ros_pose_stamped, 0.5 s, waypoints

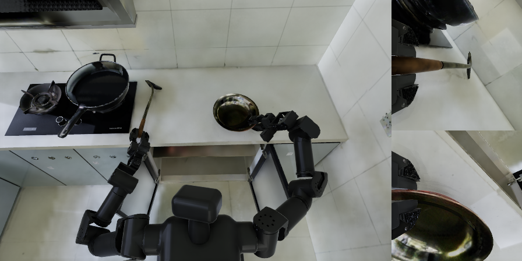R 598 -308 50, 42 49 -77, 50 58 64, 15. L 572 321 41, 98 2 -22, -11 -82 -57, 27. Camera -88 0 1116, 52 1 -85, -2 -100 -2
right_pose: {position: {x: 0.5980, y: -0.3076, z: 0.0504}, orientation: {x: 0.324, y: 0.882, z: 0.321, w: 0.118}}
right_gripper: {position: 0.0149}
left_pose: {position: {x: 0.5718, y: 0.3212, z: 0.0408}, orientation: {x: -0.746, y: 0.231, z: -0.593, w: 0.196}}
left_gripper: {position: 0.0268}

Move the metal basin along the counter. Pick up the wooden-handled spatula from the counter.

right_pose: {position: {x: 0.5986, y: -0.3079, z: 0.0673}, orientation: {x: 0.323, y: 0.882, z: 0.321, w: 0.119}}
right_gripper: {position: 0.0000}
left_pose: {position: {x: 0.5663, y: 0.3154, z: 0.1009}, orientation: {x: -0.714, y: 0.279, z: -0.587, w: 0.260}}
left_gripper: {position: 0.0000}
